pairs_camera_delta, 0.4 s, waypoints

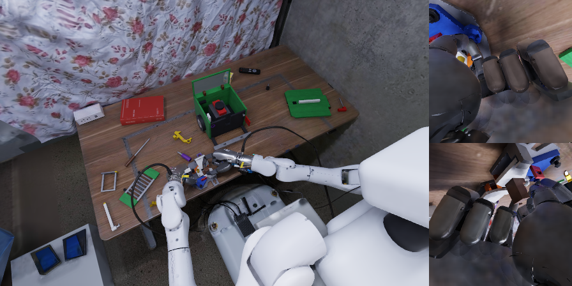R -37 125 984, -62 66 43, 48 75 -46, 25, tips -62 -144 231, -61 -179 230, -25 -142 141, -5 -144 132, 11 -151 128. L -95 169 984, 37 53 76, -64 -45 62, 0, tips -62 159 209, -64 169 214, -35 149 126, -22 154 116, -3 163 109. Camera 963, 0 -51 -86

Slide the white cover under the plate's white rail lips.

R: position x=+1 y=-2 z=+2 rotation rx=+0.1 ry=+0.4 rz=+0.2 grip=+4 little little_x=+0 little_y=+0 little_z=+0 | L: position x=+1 y=+8 z=+3 rotation rx=-1.1 ry=+0.2 rz=-0.3 thumb thumb_x=+0 thumb_y=+0 thumb_z=+0
